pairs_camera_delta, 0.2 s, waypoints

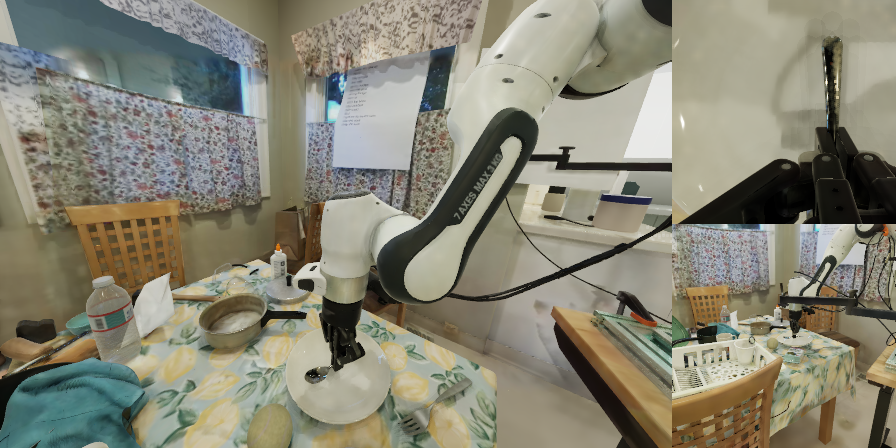R 3 282 432, -6 96 27, 52 26 -81, 6. Camera 434, 4 -96 -26

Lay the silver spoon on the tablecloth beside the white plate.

position x=+16 y=-39 z=-15 rotation rx=-0.8 ry=+0.4 rz=-1.4 grip=-6
